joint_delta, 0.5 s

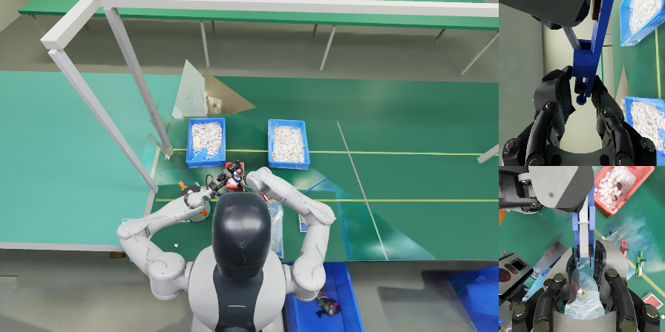R joints -6 -65 23 -96 -21 22 78, 489 10 333, 39 38 -84, 70 -71 0, 22. L joints 25 -40 -8 -100 118 17 -8, 544 67 332, 72 -69 1, 5 3 -100, 19. Camera -108 -20 1408, 55 -1 -84, 2 -100 2

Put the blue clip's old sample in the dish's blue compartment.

R530513453504545506459478 L500500500500500500500488
